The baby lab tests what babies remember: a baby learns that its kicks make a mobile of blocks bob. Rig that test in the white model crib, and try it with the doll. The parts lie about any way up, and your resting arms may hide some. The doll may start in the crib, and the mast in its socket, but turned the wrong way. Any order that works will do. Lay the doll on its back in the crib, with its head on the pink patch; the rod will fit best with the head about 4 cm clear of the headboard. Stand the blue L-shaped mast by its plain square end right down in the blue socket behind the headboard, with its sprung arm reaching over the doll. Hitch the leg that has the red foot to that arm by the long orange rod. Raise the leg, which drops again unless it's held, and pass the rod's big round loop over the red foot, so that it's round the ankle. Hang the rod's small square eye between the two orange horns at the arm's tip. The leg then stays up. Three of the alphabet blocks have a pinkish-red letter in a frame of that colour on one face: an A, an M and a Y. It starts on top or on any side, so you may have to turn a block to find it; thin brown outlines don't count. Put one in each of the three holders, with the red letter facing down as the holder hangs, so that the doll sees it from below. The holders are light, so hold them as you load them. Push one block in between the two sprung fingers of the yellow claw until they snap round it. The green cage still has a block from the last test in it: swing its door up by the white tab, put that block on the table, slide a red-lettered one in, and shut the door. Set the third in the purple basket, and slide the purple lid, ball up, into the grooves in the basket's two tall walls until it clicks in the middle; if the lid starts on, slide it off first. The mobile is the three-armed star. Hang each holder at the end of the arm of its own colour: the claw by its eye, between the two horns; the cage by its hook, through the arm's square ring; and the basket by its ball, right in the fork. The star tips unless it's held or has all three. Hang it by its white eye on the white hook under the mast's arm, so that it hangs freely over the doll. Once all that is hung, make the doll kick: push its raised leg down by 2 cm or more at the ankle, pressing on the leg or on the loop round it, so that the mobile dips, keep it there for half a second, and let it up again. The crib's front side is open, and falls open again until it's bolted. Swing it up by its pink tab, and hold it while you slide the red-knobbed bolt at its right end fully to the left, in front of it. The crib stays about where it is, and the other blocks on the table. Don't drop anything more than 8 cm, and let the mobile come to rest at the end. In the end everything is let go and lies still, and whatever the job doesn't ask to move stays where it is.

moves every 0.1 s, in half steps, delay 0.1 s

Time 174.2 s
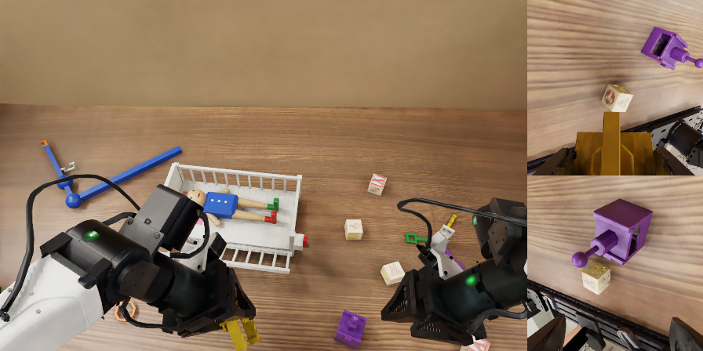C553 R546649293443582492580554474057 L486641293559581496580443515039

R573528500474506476500
R580528496470508474500
R567526499475506479500
R567526495471506477500
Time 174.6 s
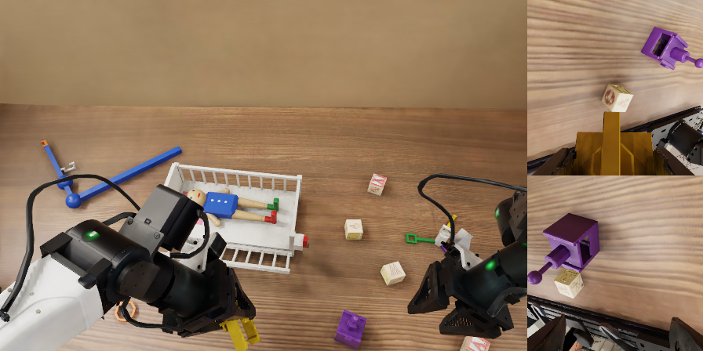C553 R557652295450585484583541463057 L486641293559581496580443515039

R572524493469508476500
R580528495467512473500
R580528492467512473500
R574524489466512474500
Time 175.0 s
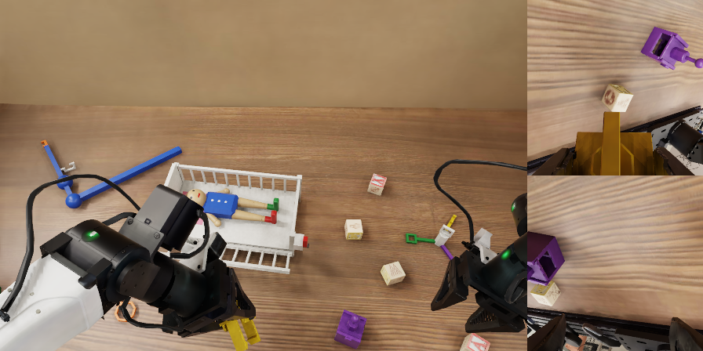C553 R567654296457587476584529455057 L486641293559581496580443515039

R568522488469512476500
R546518487476508482500
R540516486477506482500
R537514487478506485500
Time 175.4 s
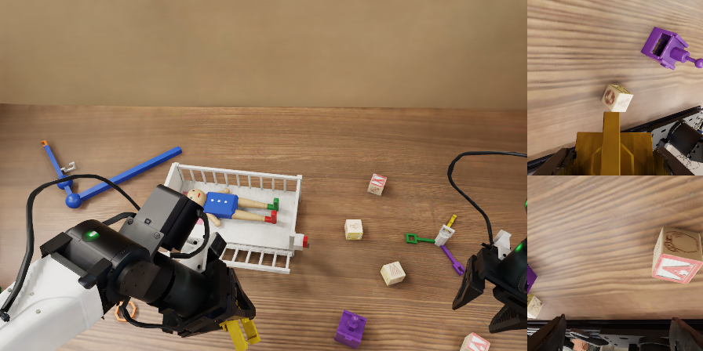C553 R575655296462588470583518448057 L486641293559581496580443515039

R534516490480506486500
R530514488479506488500
R527514486481504489500
R527514486483506489500
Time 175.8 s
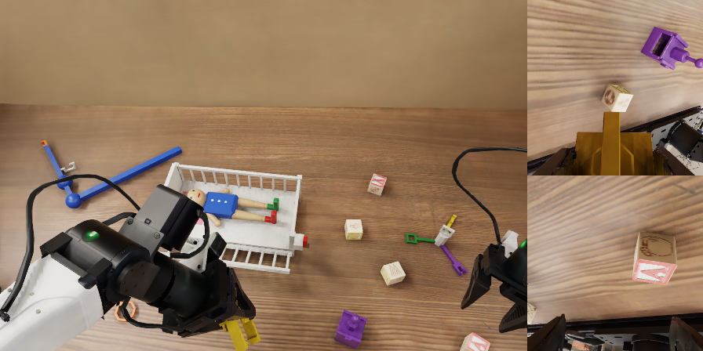C553 R579656296465587466583512445057 L486641293559581496580443515039

R520512485485504490500
R520510485485504490500
R522510486483504489500
R525512485480504490500
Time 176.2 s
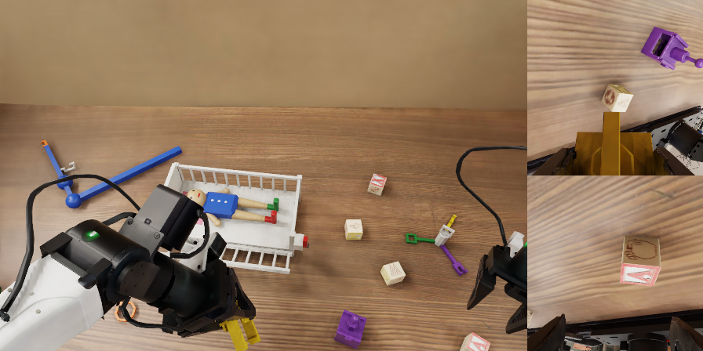C553 R581656296467587465582508443057 L486641293559581496580443515039

R520512485484504492500
R513512486486502493500
R509510486489502495500
R508510488489500495500
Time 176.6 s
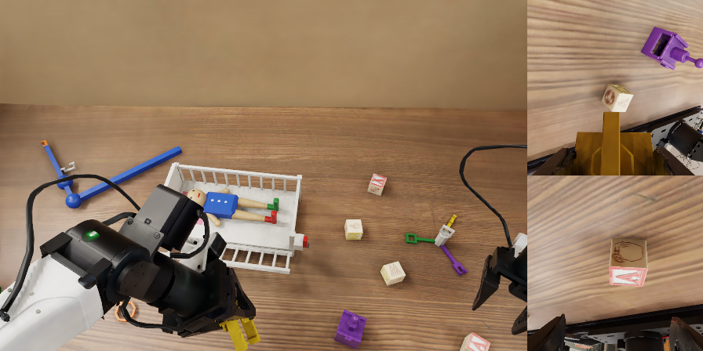C553 R583657296467587463581506442057 L486641293559581496580443515039

R506510487489500495500
R506510487489500495500
R505508489491500496500
R502504492495500497500
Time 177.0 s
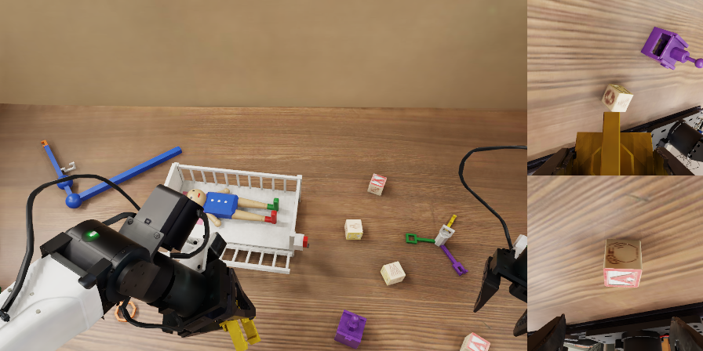C553 R584657295469586460581502442057 L486641293559581496580443515039

R501502494
R498502495
R497502496
R497502496
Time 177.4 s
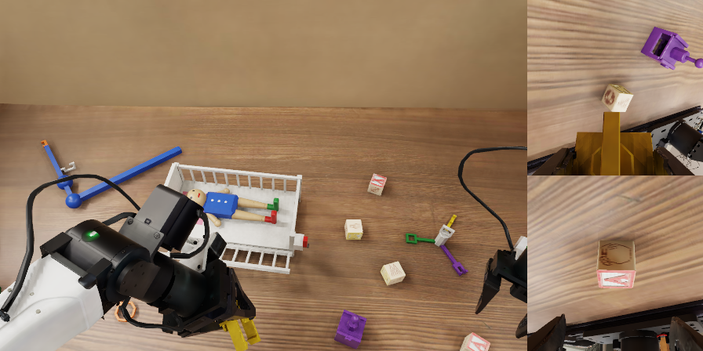C553 R584658295470586459581501442057 L486641293559581496580443515039

R497502496
R497502496
R497502496
R496502498
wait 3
R490512488496502503500
R483526476494502504500
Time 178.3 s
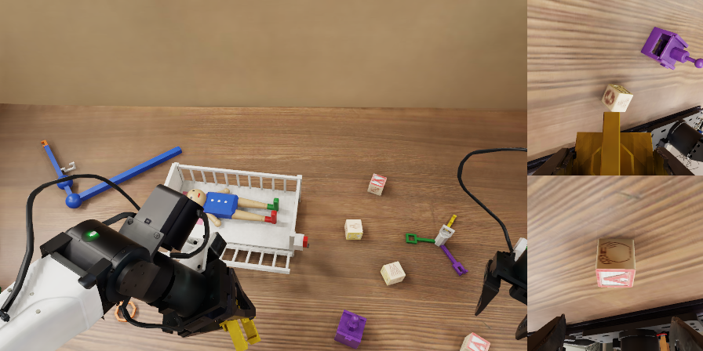C553 R583659293469585457581501442057 L486641293559581496580442515039

R484536479
R487538489502500501500
R492526498
R492522498503500499500
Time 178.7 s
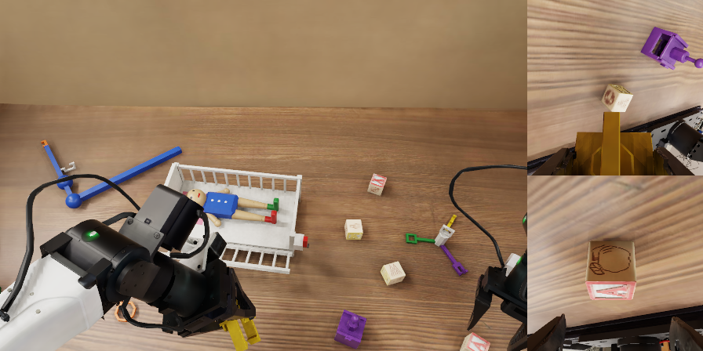C553 R581664290468584456581500442057 L486641293559581496580442515039

R496522500505500498500
R495520502
R495516502
R495514502
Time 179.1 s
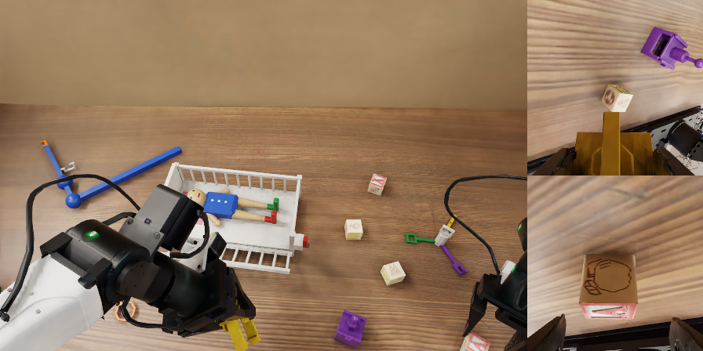C553 R580667289469585457581500442057 L486641293559581496580442515039

R495514502
R496516505505500498500
R497516507506500496500
R497514507
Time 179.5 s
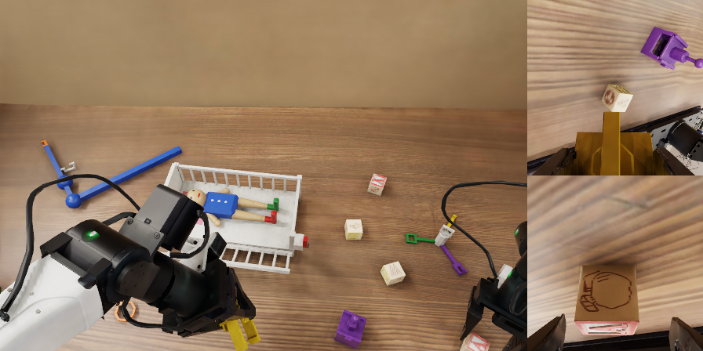C553 R580670288469585458581500441057 L486641293559581496580442515039

R496508509
R497504510
R498502508
R498502508
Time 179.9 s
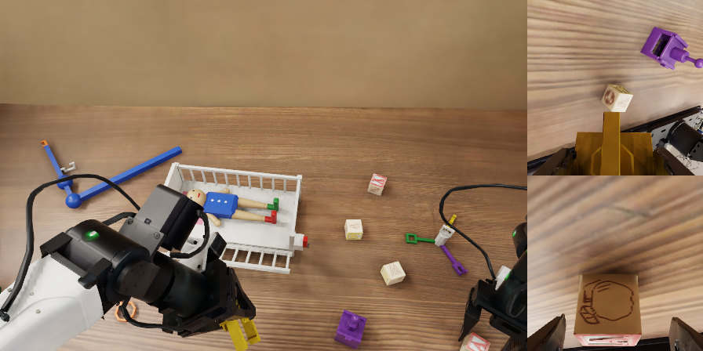C553 R580671288470585458581500441057 L486641293559581496580442515039

R498502508
R498502508
R497500505
R497500505
R498500504
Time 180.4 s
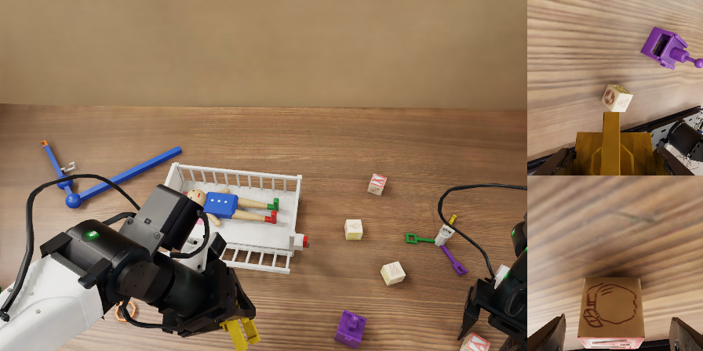C553 R580671288470586458581500442057 L486641293559581496580442515039

hold
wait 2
R499498502502502501460
R498498504502502501460
R499500502502502501481
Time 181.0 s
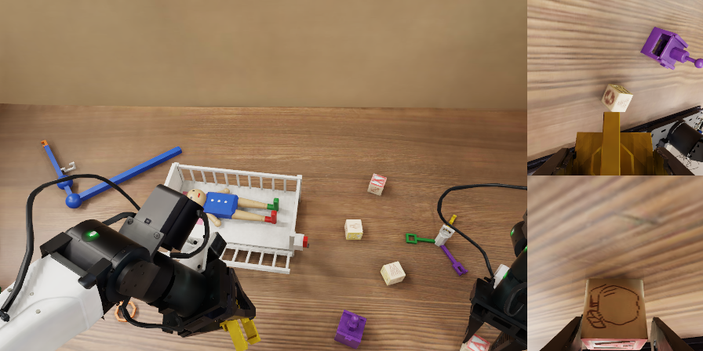C553 R579671289470586459581501441029 L486641293559581496580442515039

R501498503502500501489
R502498501502500501489
R502498501502500501489
R505478509505500498490 L505498504
R506460516511498496490 L509498509496498500490
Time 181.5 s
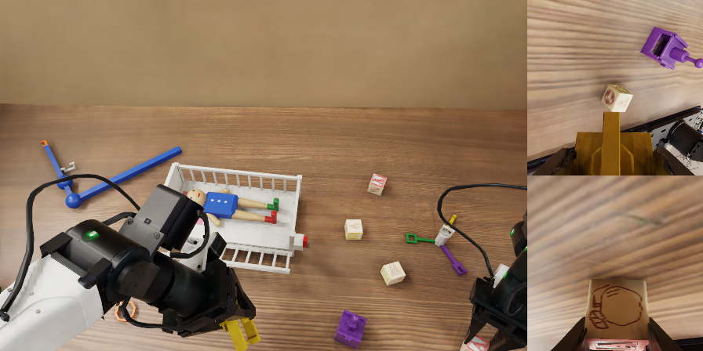C553 R579671289469586459581501441029 L486641293559581496580442515039

R494442513515490496490 L514496513489496499490
R483434512521482497490 L515496514485492499490
R472440513527470500490 L518494518481488498490
R464450516530464501490 L519492520477486498490
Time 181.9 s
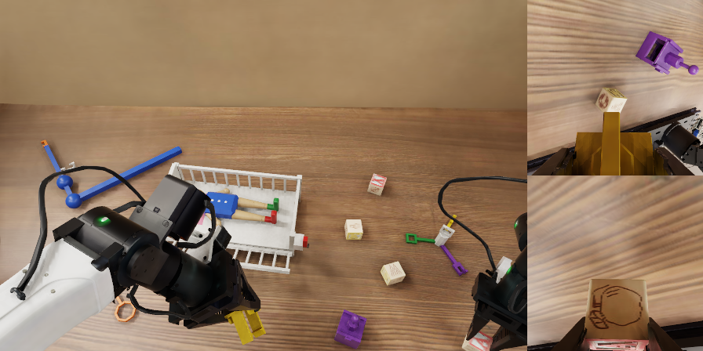C553 R576662291474591466586505449029 L489640297559580492580444521039

R459456511529460505490 L523492520475484497490
R455458509529458505490 L523492520473482496490
R457460510529456505490 L524492518470482497490
R456460508529456505490 L524492518469482496490
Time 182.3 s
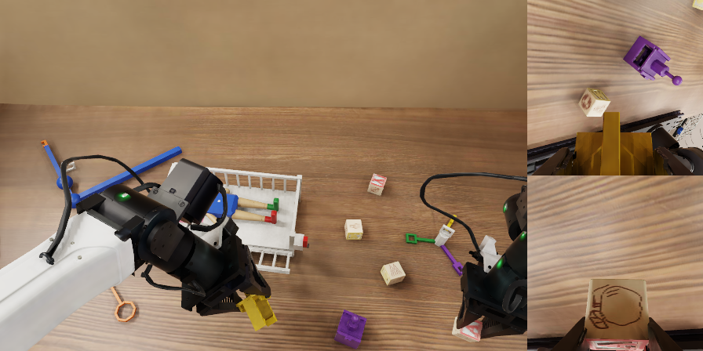C553 R571656293479595476593512466029 L493639300560579487578446531039

R456460508530456506490 L524492518470482497490
R457462510530456506490 L521492517470482497490
R456462512530456506490 L521490517470482497490
R455462514530456506490 L523492518470482497490
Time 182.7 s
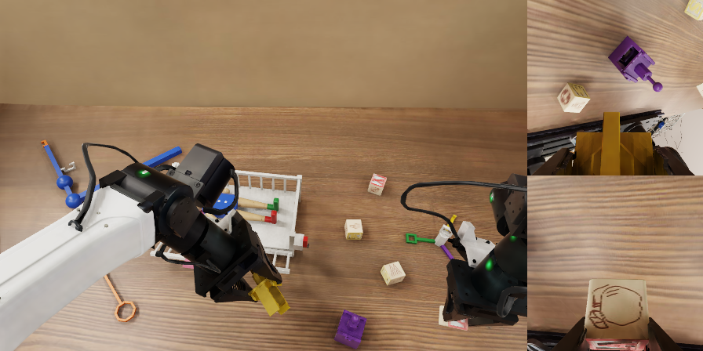C553 R564650295481597487598517490029 L497638303562576482575449543039

R455462514530456506490 L521492517472482498490
R455460514531456504490 L520492514472484498490
R455460516531456504490 L518492513472484498490
R455458516531458504490 L519494516472484498490
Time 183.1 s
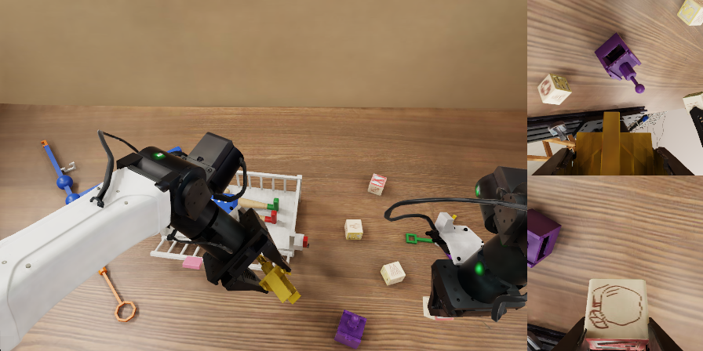C553 R556644297481598499597519517029 L501637307565573476571455555039

R456456517533458505490 L517494515472484498490
R455452518534458503490 L517494515472484498490
R455452520534456503490 L516494512475486497490
R456450523534456503490 L516494512475486497490
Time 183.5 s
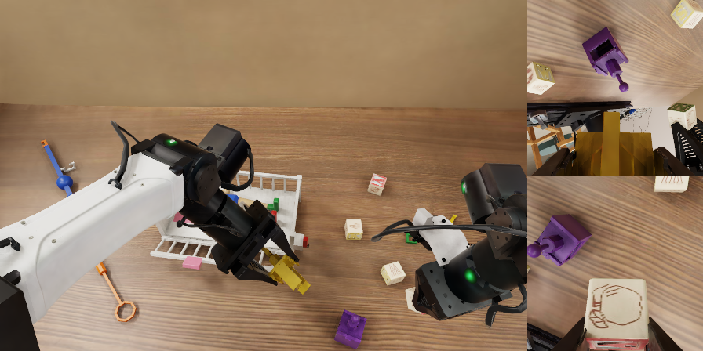C553 R549639298478597509591517539029 L504636309567569473567460563039

R457448524536458504490 L516494512474486499490
R457444524536460504490 L517494515474486499490
R458444522535460506490 L515496514476486499490
R458446522533462505490 L513496511476486499490
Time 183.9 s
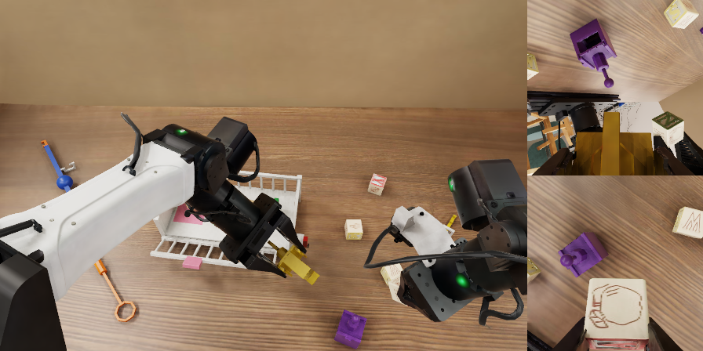C553 R544635300474595518582512556029 L507635312569566470564465569039

R459448520531462504490 L512496508476488499490
R460448518531464504490 L512496508477488498490
R464450518531466504490 L513496511477488498490
R465452517530468503490 L514496513477488498490
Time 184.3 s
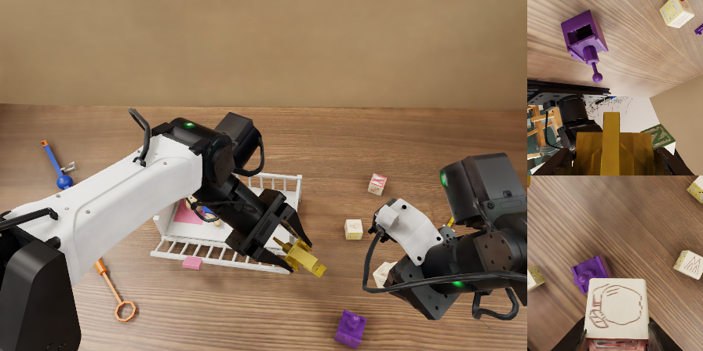C553 R538630302469592525571505570029 L509634313570563468560471574039

R465450517530468503490 L514496513476488499490
R464448516530468503490 L514498513476488499490
R464450516529470505490 L513498511478488500490
R464454514527472504490 L511498510479488498490
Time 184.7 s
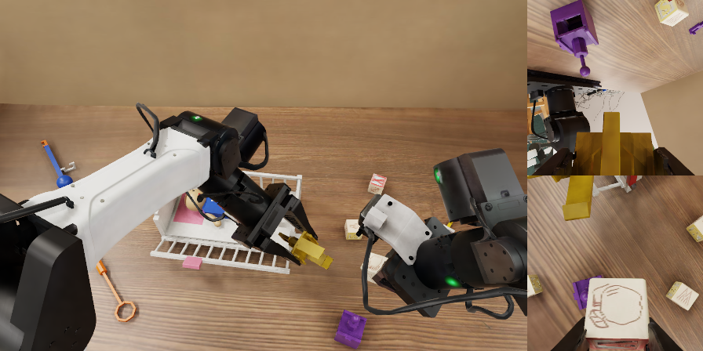C553 R533626305463588531559497581029 L512633316572560466557477579039

R472462511521478503490 L506498505482490500490
R477470511517482502490 L508498502482492500490
R478474514514486503490 L508498502485494499490
R478478514513488502490 L509500500485494499490
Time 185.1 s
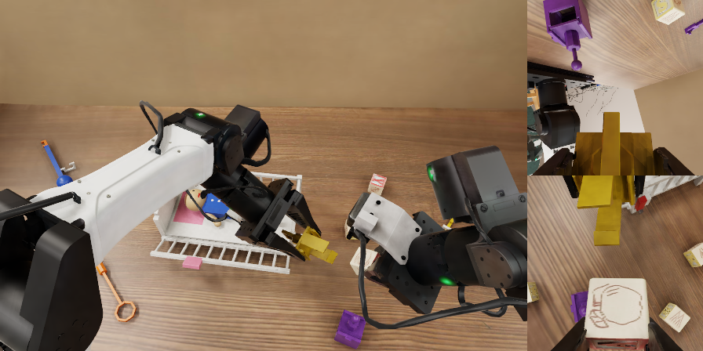C553 R530625306460586533553493584029 L513632317573558465554480582039

R480480515510490503490 L507502499482494500490
R479484516508494502490 L509500500482494500490
R480486519508496502490 L509500500482494500490
R484486514506498501490 L507500499485494499490
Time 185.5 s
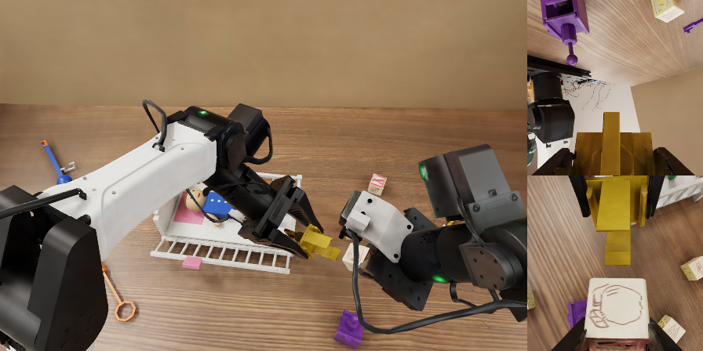C553 R527624307458584534550490586029 L514632317574556464553484584039

R492488512 L504502497488496501490
R496488509 L504502497491496500490
R497488510 L502504496491498500490
R499488511 L502504496491498500490
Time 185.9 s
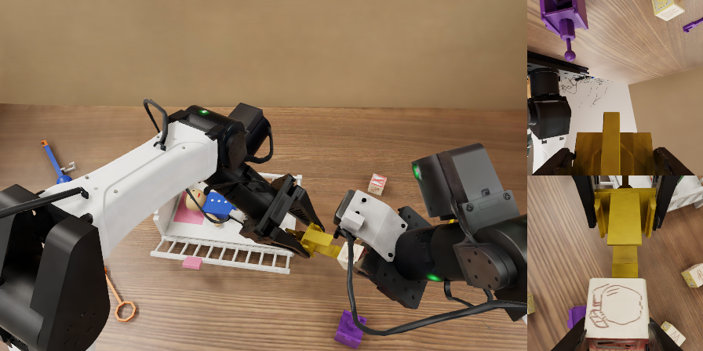C553 R527624307458584533550491586029 L514632317575556464552486584039

R499488511 L502504496494498499490
R499486511 L501504498
R498490508
R500494504 L499504497
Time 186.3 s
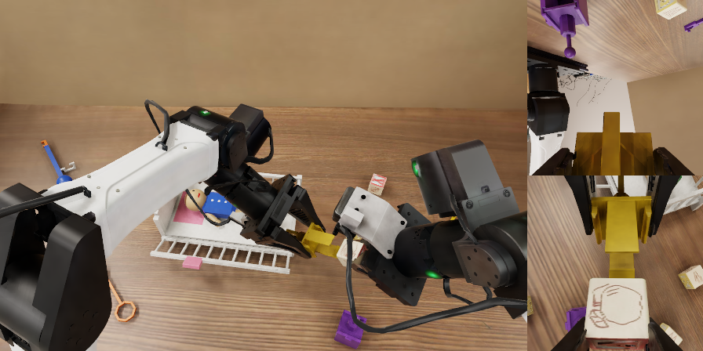C553 R526623308458584535550489586029 L514632317575555463551488585039

L499504497
L499504497
L497504496
L497504496
L497504496
L497504496
L499504497
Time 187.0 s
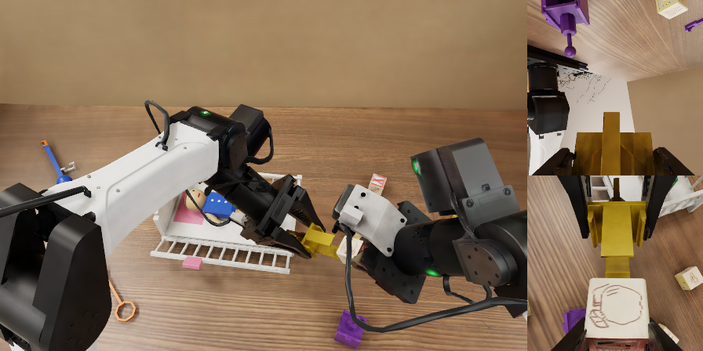C553 R526623308458584535550489586029 L514632317575554463551488585039

hold
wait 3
R497504501500498500490
R496508503498496499490
R494510504
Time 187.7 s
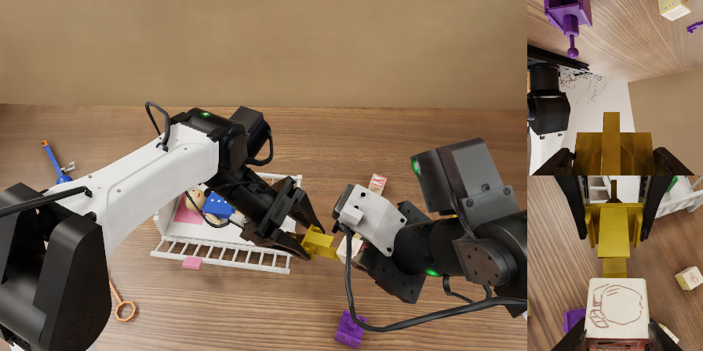C553 R526623308459584535550489586029 L514632316575554462551489585039

R491508505
R492504503
R494502499
R496502498
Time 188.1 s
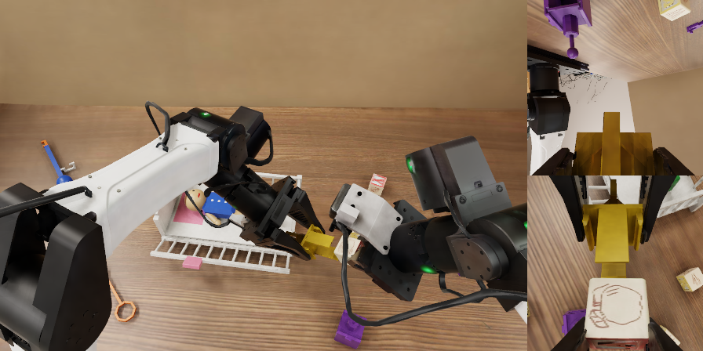C553 R526624309459584534550490586029 L514632317575554462551489585039

R496502498
R496502498
R496502498
hold
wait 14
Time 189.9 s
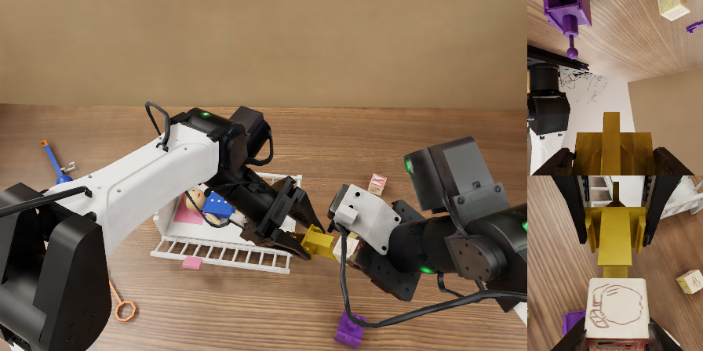C553 R525624309458584534549489587029 L514632317575554462551489585039

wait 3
R497504501498498499490
R494508504
R490508506
R488510507
R487514509
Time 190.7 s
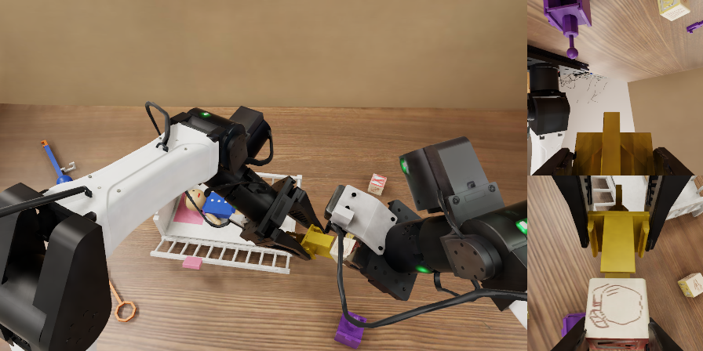C553 R524625310458584533547489587029 L514632317575554462551489585039

R488518510
R491516509
R491514509
R488512510 L504494497
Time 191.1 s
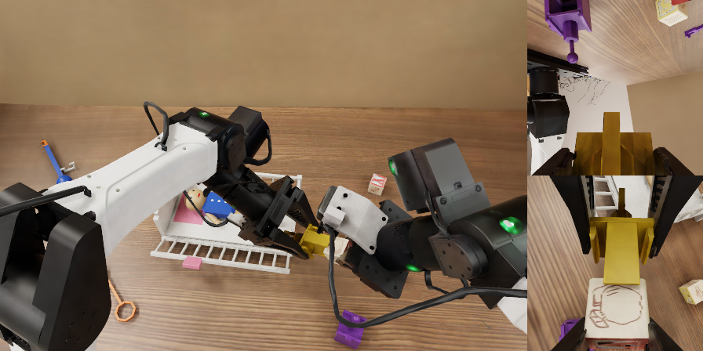C553 R522626311458584533547488588029 L513633317574556464550489586039

R486514511 L504494497
R486512511 L504492495
R489510508 L504492495
R495506506 L504496497
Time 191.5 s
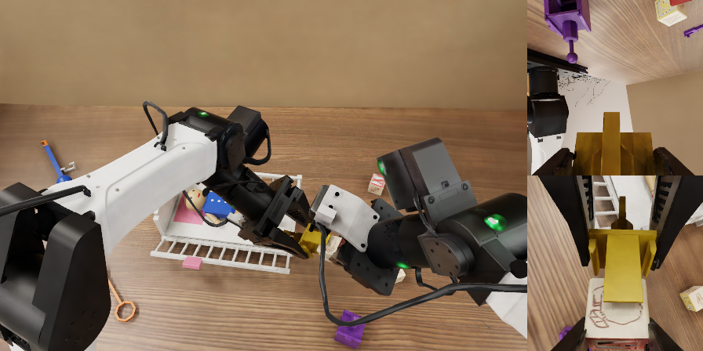C553 R520627312458584533546489588029 L513633317575555463550489586039

R497504507 L504498497
R499502506
R501500507
R501500507
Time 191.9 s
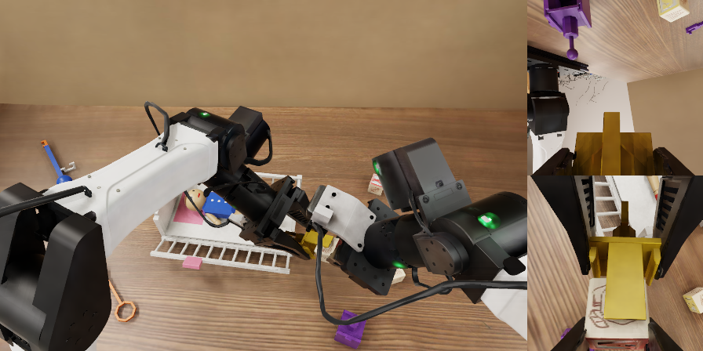C553 R519628312458585533546489588029 L514632317575555463551489585039

R501500507
R501500507
R502498505
R502498505
R502496505
R503496504
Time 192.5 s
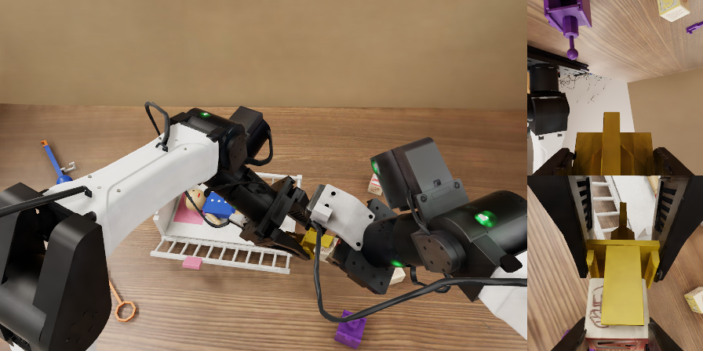C553 R519628312458585532547490588029 L514632317575555463551489585039

R503496504
R502496501
R502496501
R502496501
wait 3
R503498504
R505500504
R499504506
R495508506
R491510509
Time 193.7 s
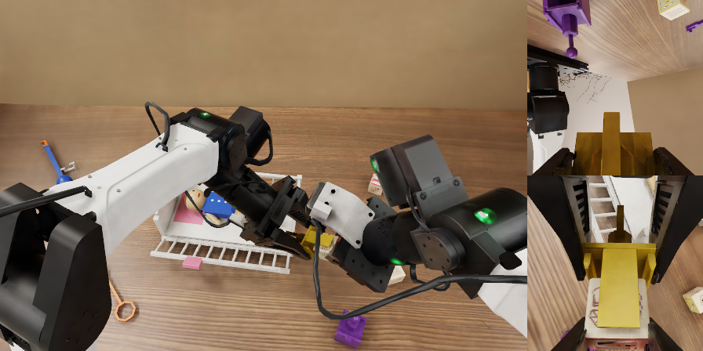C553 R519628313458585532548490587029 L514632317575554463551489585039

R487510509
R488510506
R488510507
R485512508
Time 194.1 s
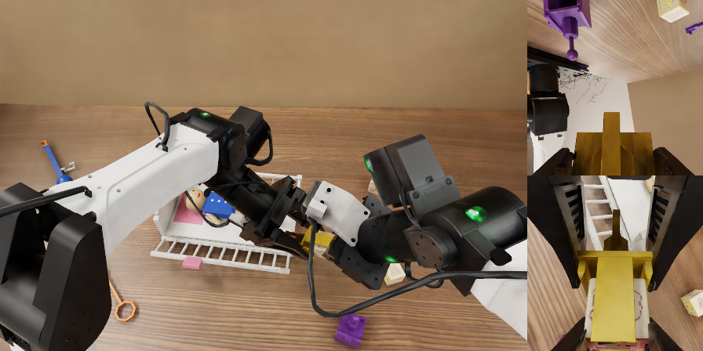C553 R518629314459585533548489587029 L514633317575555463551489585039

R486512506
R488508506 L501496498
R491506505 L501496498
R494504504 L501496498
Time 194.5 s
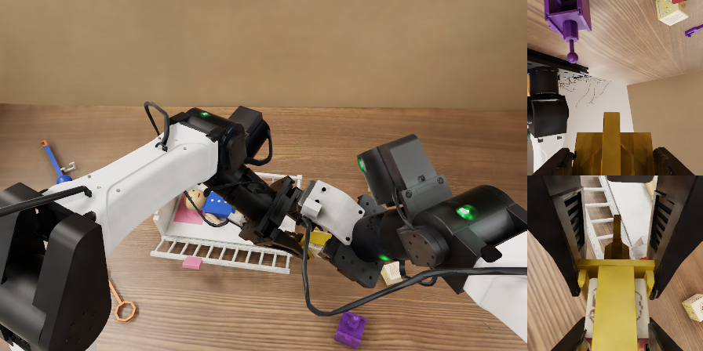C553 R517629315459585533548490587029 L514633317575556463551489586039

R495504502 L501496498
R497504501
R497506501
R497506501
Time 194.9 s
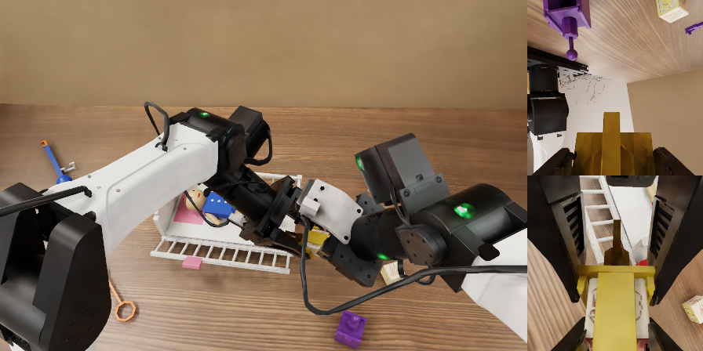C553 R516629315458585533548489587029 L514633317575555463550489586039

R497506501
R498506499
R498506499
R498506499
R500506500
R501506498
R501506498
R501506498
R501506498
R501506498
R501504498
R501504498500500500521
R501504498500500500521
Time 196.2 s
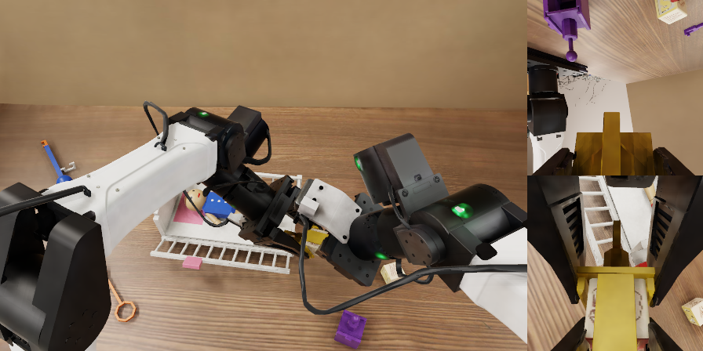C553 R516630316458584534548489587035 L514632317575555463550489586039

R502502496500500500514
R501492498
R501492498 L496504503
R501492498 L496504503
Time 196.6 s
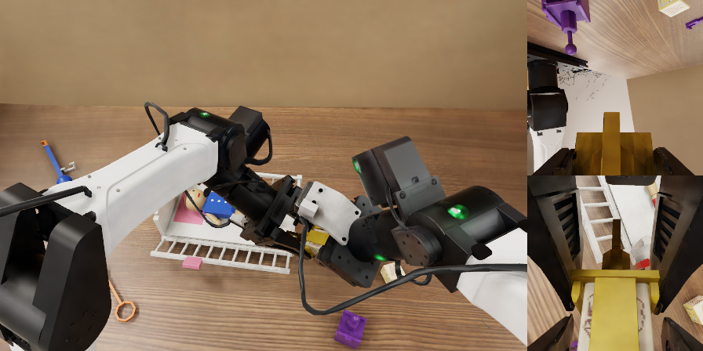C553 R516631315459585533548490587049 L514632317576553462550489586039

R501492498 L496504503
R501492498 L498504504
R504476500504500502500 L496504503
R509460500507500503500 L496504503
R518452491504500502500
R521444488504500502500
R513452495505498503500
